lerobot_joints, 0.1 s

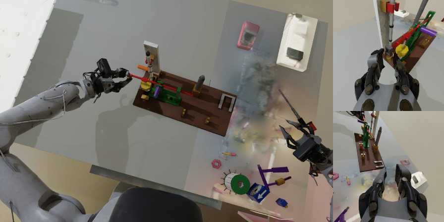R joints 55 1 -49 -90 -52 -51 -29, 462 -356 270, 55 81 -22, 79 -42 45, 24. L joints -33 -34 67 -90 4 -22 38, 527 247 148, 63 -74 -24, -76 -65 2, 23. Camera 242 4 1031, 21 6 -98, 26 -97 0
{"right_j1.pos": 54.9, "right_j2.pos": 1.3, "right_j3.pos": -48.6, "right_j4.pos": -89.9, "right_j5.pos": -52.1, "right_j6.pos": -50.8, "right_j7.pos": -29.4, "right_grip.pos": 20, "left_j1.pos": -32.6, "left_j2.pos": -33.9, "left_j3.pos": 67.2, "left_j4.pos": -89.9, "left_j5.pos": 4.4, "left_j6.pos": -22.3, "left_j7.pos": 37.7, "left_grip.pos": 19}

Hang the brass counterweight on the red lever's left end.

{"right_j1.pos": 54.9, "right_j2.pos": 1.3, "right_j3.pos": -48.6, "right_j4.pos": -89.9, "right_j5.pos": -52.1, "right_j6.pos": -50.8, "right_j7.pos": -29.4, "right_grip.pos": 21, "left_j1.pos": -32.5, "left_j2.pos": -34.2, "left_j3.pos": 67.1, "left_j4.pos": -90.7, "left_j5.pos": 4.1, "left_j6.pos": -21.3, "left_j7.pos": 37.5, "left_grip.pos": 0}
